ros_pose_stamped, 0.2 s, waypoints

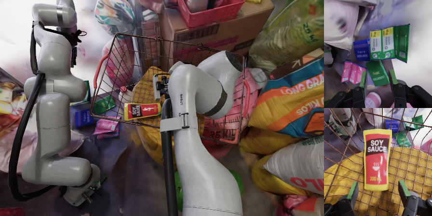R 430 117 474, -33 48 -81, 70 70 13, 75. L 426 761 252, -53 -22 -82, 61 57 -55, 43. Camera 184 -80 1122, 34 25 -91, 59 -81 0
right_pose: {position: {x: 0.4304, y: 0.1170, z: 0.4740}, orientation: {x: -0.348, y: -0.886, z: -0.172, w: 0.255}}
right_gripper: {position: 0.0752}
left_pose: {position: {x: 0.4258, y: 0.7608, z: 0.2519}, orientation: {x: -0.408, y: -0.862, z: 0.223, w: 0.201}}
left_gripper: {position: 0.0429}

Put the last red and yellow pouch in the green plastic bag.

right_pose: {position: {x: 0.4176, y: 0.1297, z: 0.4721}, orientation: {x: -0.385, y: -0.903, z: -0.113, w: 0.151}}
right_gripper: {position: 0.0757}
left_pose: {position: {x: 0.4258, y: 0.7608, z: 0.2519}, orientation: {x: -0.409, y: -0.862, z: 0.223, w: 0.201}}
left_gripper: {position: 0.0418}
